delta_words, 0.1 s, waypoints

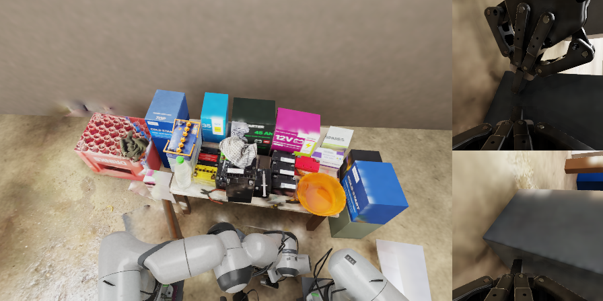R 41 1432 194, -10 48 87, -14 -88 46, 0. L 71 1417 229, -83 55 5, -55 -83 7, 0. Camera 1490, -1 83 55, 100 1 0

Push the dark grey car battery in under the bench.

R left 23 up 12 away 17 tipaway 1 tipleft 2 L left 22 up 1 away 22 cw 2 tipleft 3
